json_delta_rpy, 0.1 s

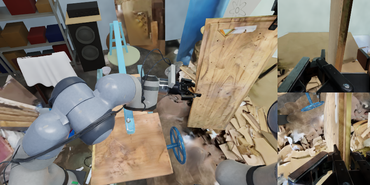R 462 -419 661, 8 7 -99, 100 -3 8, 15. L 476 -283 277, -3 -100 -2, -100 3 0, 62. Camera -111 -18 940, 63 7 -77, 11 -99 0

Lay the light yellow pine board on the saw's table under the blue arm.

{"right": {"grip": 0.00}, "left": {"position": {"x": -0.3, "y": -2.2, "z": -1.3}}}
